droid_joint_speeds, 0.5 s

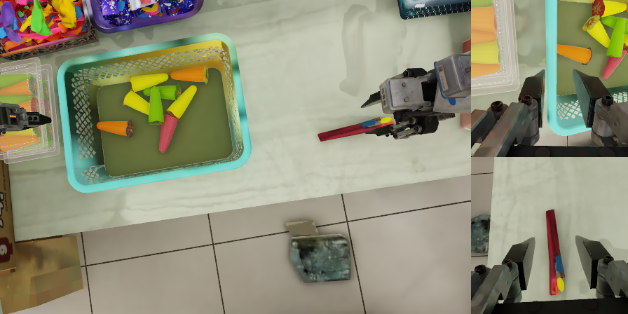R joints -6 22 -46 99 27 -16 -58, 409 -197 321, 2 55 -84, 100 -2 1, 41. L joints -64 -44 138 -86 -140 41 11, 497 318 361, 10 -33 -94, -3 -94 33, 26. Camera 293 -54 1090, 12 9 -99, -17 -98 -11

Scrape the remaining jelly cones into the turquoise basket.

[0.00, 0.00, 0.00, 0.00, 0.00, 0.00, 0.00, 0.60, -0.05, -0.08, 0.11, 0.00, -0.03, -0.03, 0.08, 0.74]
